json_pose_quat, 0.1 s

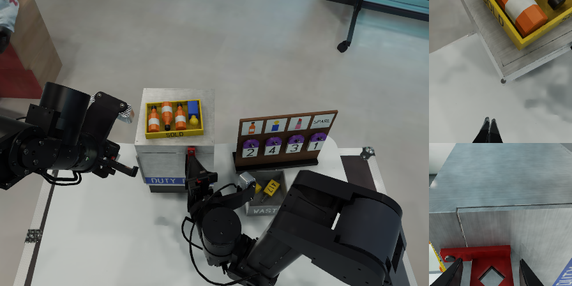R 341 16 169, 96 26 -7, -7 1 -100, 44. L 337 158 226, 47 -26 -84, -49 -87 0, 0. Camera -28 -5 780, 57 -3 -82, -4 -100 1
{"right": {"position": [0.341, 0.016, 0.169], "rotation": [0.547, -0.573, 0.452, -0.410], "gripper": 0.044}, "left": {"position": [0.337, 0.158, 0.226], "rotation": [0.068, 0.929, -0.243, 0.272], "gripper": 0.000}}

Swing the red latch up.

{"right": {"position": [0.344, 0.017, 0.169], "rotation": [0.548, -0.573, 0.449, -0.412]}}
